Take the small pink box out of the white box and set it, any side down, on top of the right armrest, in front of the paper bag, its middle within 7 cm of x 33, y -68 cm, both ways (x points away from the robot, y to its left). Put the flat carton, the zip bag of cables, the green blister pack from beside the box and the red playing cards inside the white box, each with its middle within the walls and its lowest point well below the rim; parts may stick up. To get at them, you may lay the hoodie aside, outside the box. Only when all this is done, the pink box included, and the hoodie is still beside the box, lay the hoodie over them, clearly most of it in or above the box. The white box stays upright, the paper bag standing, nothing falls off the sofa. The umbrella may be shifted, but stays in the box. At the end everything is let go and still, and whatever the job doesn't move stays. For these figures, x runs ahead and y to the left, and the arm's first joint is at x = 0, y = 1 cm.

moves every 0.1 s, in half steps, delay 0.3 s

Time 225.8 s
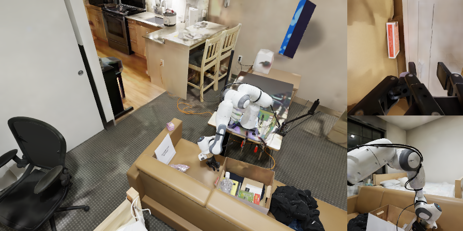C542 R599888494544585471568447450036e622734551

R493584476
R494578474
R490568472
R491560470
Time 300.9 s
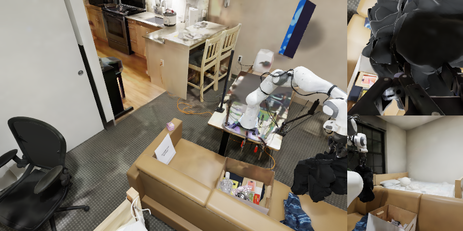C542 R736743421510597479493480402049e707692552

hold
hold
hold
hold
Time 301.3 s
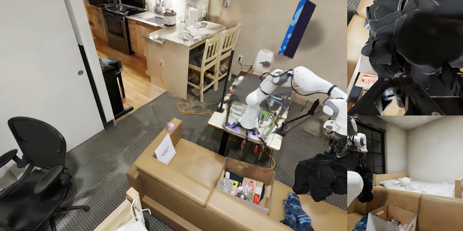C542 R736743421510597479493480402049e707692552

hold
hold
hold
hold
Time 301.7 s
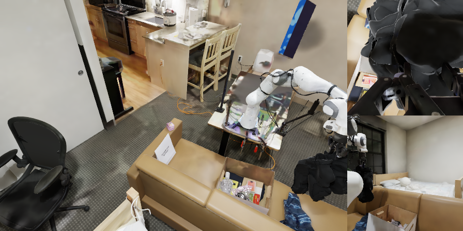C542 R736743422510597479493480402049e707692553

hold
hold
hold
hold
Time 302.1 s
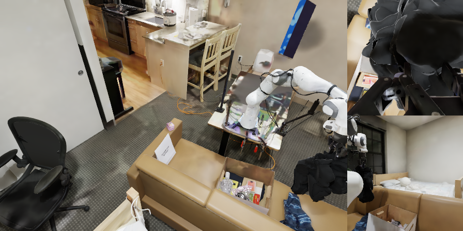C542 R736743422510597480493480402049e707692553

hold
hold
hold
hold
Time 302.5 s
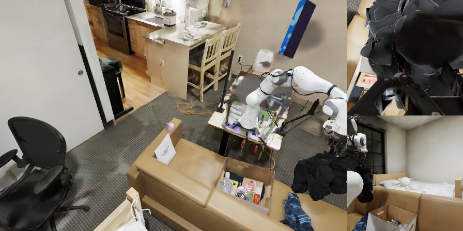C542 R736743422510597480493480402049e707692553

hold
hold
hold
hold
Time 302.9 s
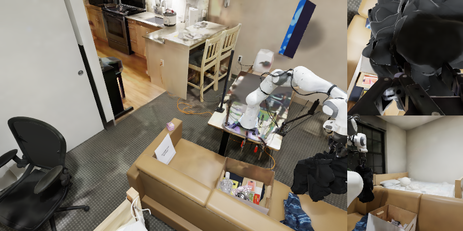C542 R736743422510597480493480402048e707692553

hold
hold
hold
hold
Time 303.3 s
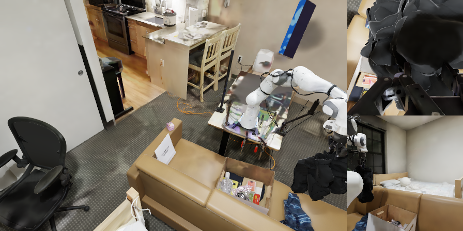C542 R736743422510597480493480402048e707692553

hold
hold
hold
hold
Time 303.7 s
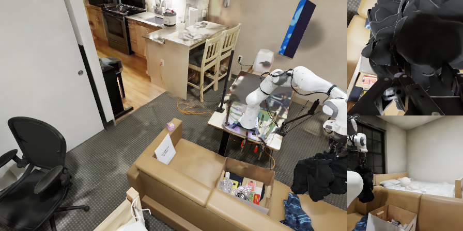C542 R736743422510597479493480402048e707692553

hold
hold
hold
hold
